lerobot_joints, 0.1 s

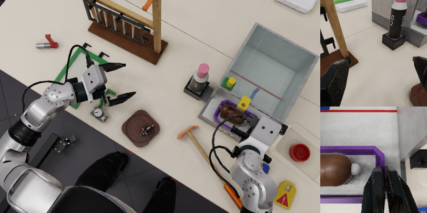R joints -45 -45 14 -4 90 61 -51, 380 -181 83, 74 2 -67, 2 -100 -1, 5. L joints 0 49 11 -23 -44 28 -29, 312 168 118, 77 -59 -24, -61 -80 0, 76. Camera 145 -36 849, 20 12 -97, 52 -85 0
{"right_j1.pos": -44.9, "right_j2.pos": -45.4, "right_j3.pos": 13.6, "right_j4.pos": -4.1, "right_j5.pos": 90.2, "right_j6.pos": 60.5, "right_j7.pos": -50.7, "right_grip.pos": 6, "left_j1.pos": -0.4, "left_j2.pos": 48.5, "left_j3.pos": 11.1, "left_j4.pos": -23.1, "left_j5.pos": -44.0, "left_j6.pos": 28.2, "left_j7.pos": -29.4, "left_grip.pos": 93}

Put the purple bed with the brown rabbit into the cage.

{"right_j1.pos": -44.9, "right_j2.pos": -43.8, "right_j3.pos": 13.6, "right_j4.pos": -1.3, "right_j5.pos": 85.0, "right_j6.pos": 59.9, "right_j7.pos": -47.5, "right_grip.pos": 0, "left_j1.pos": -0.4, "left_j2.pos": 48.5, "left_j3.pos": 11.1, "left_j4.pos": -23.1, "left_j5.pos": -44.0, "left_j6.pos": 28.2, "left_j7.pos": -29.4, "left_grip.pos": 93}
